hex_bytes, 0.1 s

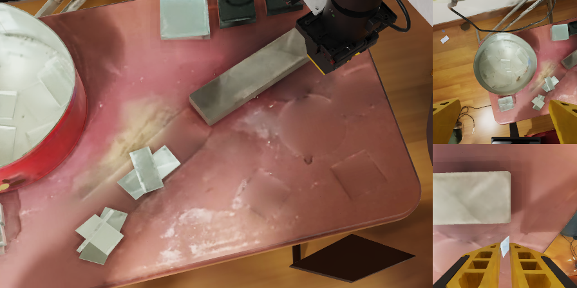R 152 667 416, -1 100 3, 81 -1 58, 8. L -271 393 274, 0 88 47, 100 0 0, 94. Camera 701, 1 91 40, 100 -1 0

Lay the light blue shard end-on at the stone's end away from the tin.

800800800800800800FC1800800800800800800000
